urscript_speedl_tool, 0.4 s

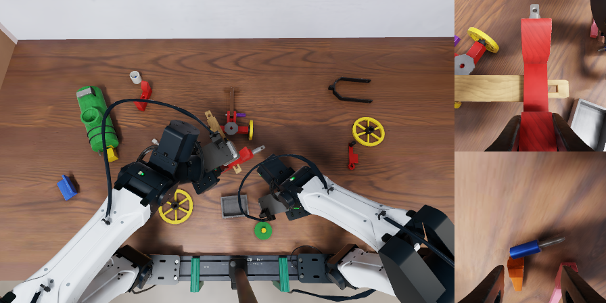R 188 766 124, 23 97 9, -29 -2 96, 36. L -17 622 187, 59 75 31, 46 1 -89, 20. Camera 794, 0 94 34, 100 0 0

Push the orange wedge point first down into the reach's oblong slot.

speedl(in_tool([0.002, -0.001, 0.009, 0.00, 0.01, 0.00]), a=5) # right
rq_move(157) # right
speedl(in_tool([0.000, 0.000, 0.000, 0.00, 0.00, 0.00]), a=5) # left
rq_move(243) # left
